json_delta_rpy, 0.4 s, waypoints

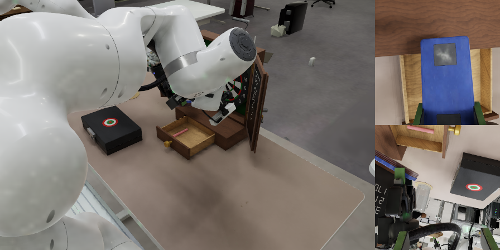R 402 -114 286, 13 71 -69, -96 -7 -26, 72. L 521 37 148, 21 -37 -90, 3 -92 39, 51. Camera -81 -697 720, 54 61 -58, 75 -66 0

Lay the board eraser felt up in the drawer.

{"right": {"position": {"x": 0.0, "y": -0.1, "z": 0.0}, "rotation": {"roll": -0.1, "pitch": 0.0, "yaw": -0.1}}, "left": {"position": {"x": -23.2, "y": -2.4, "z": 20.3}, "rotation": {"roll": -9.9, "pitch": 11.9, "yaw": 7.3}, "grip": 0.13}}
